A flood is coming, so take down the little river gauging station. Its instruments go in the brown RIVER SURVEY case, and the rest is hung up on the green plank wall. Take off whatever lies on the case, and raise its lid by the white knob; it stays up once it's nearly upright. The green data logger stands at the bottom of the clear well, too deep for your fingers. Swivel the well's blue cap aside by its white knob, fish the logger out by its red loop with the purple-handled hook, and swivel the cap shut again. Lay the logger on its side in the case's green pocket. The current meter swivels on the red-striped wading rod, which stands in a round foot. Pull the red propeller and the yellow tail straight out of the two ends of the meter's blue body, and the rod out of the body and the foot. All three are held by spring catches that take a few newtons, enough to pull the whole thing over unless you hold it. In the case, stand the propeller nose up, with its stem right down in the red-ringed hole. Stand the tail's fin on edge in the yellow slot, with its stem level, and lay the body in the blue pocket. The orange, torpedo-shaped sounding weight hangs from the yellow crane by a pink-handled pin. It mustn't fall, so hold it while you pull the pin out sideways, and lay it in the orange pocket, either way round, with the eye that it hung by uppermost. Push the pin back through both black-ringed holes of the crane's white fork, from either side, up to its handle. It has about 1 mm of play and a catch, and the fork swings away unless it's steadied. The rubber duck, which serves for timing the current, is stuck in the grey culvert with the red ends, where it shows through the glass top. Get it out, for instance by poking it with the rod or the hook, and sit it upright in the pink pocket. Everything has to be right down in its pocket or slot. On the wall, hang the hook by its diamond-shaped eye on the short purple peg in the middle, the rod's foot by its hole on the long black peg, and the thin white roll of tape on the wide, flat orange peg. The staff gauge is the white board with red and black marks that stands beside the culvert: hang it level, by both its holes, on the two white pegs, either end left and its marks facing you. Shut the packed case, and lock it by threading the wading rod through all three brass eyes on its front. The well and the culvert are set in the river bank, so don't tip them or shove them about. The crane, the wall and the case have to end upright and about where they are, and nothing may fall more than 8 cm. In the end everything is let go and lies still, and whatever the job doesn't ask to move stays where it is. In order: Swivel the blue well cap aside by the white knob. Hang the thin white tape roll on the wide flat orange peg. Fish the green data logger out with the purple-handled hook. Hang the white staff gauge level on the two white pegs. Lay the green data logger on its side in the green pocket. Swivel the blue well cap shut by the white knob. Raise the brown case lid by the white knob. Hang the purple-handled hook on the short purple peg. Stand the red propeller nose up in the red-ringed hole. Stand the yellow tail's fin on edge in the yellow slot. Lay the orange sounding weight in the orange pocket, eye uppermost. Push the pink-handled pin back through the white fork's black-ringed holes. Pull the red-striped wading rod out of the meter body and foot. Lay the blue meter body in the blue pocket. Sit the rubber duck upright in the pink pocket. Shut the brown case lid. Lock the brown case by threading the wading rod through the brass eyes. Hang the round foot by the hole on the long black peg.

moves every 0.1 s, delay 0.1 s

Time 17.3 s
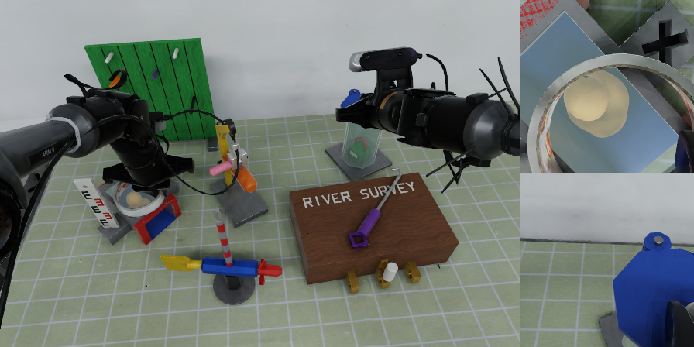C549 R543607384493559581600501508016 L447630359498597523599499511008

R480499502
R481499503
R482499505
R483499507
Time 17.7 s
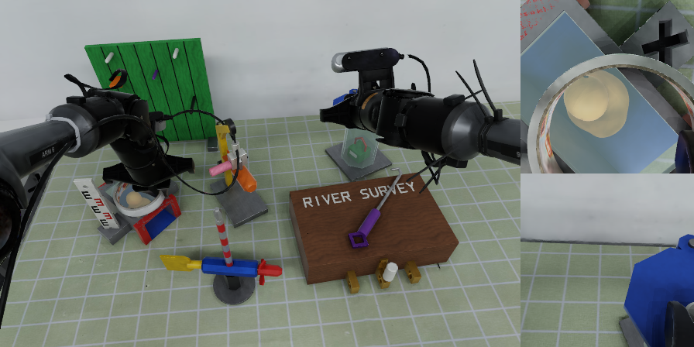C549 R537607384492559581600501509016 L447630359498597523599499511008

R484498509
R485498510
R486498510
R487498511
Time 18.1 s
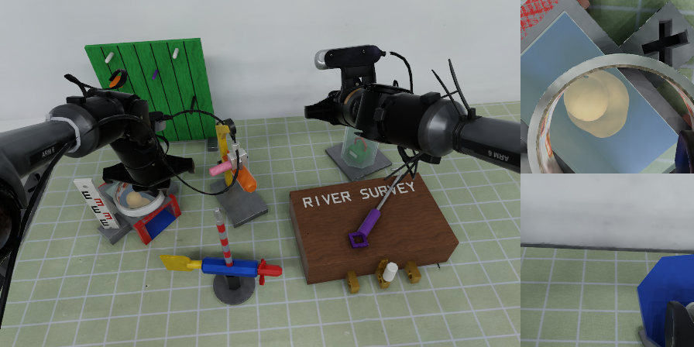C549 R531607387492559581600501509016 L447630359498597523599499511008

R488498512
R489498513
R492498514
R494498514
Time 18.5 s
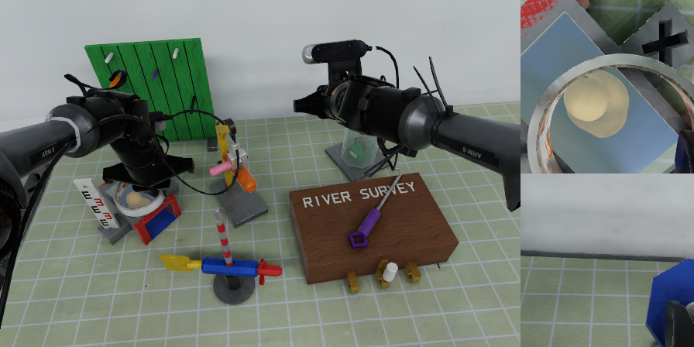C549 R527607391492559581600501509016 L447630359498597523599499511008

R497498511
R499498509
R500498509
R500498509
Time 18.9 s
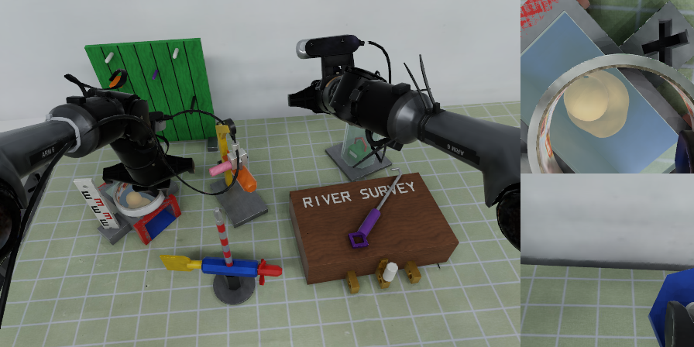C549 R525607395492559581600501509016 L447630359498597523599499511008

R501498508
R501498507
R501498507
R502498505
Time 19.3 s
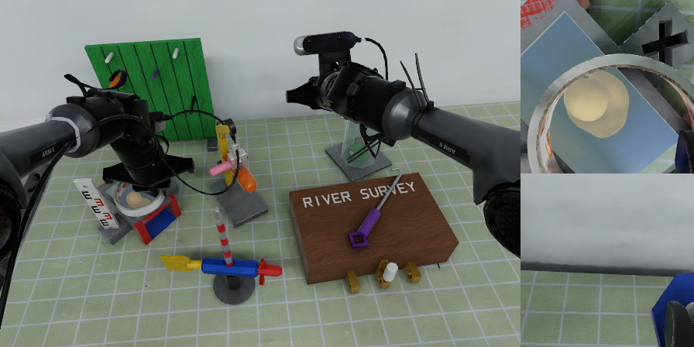C549 R524607398492559581600501509016 L447630359498597523599499511008

R502498503
R502498502
R503498501
R503498501
